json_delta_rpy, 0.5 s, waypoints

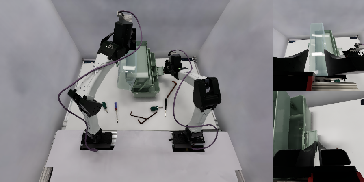R 515 -193 122, 81 16 -57, 4 -98 -21, 8. L 464 87 422, 95 -3 -32, -4 -100 -4, 60. Camera -119 23 854, 51 2 -86, 0 -100 -2

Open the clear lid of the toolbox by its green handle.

{"right": {"position": {"x": 0.4, "y": 0.3, "z": 0.5}, "rotation": {"roll": 0.0, "pitch": -0.2, "yaw": 0.0}, "grip": 0.00}, "left": {"position": {"x": 8.8, "y": -39.4, "z": -29.5}, "rotation": {"roll": 9.8, "pitch": -1.9, "yaw": 2.2}, "grip": 0.74}}
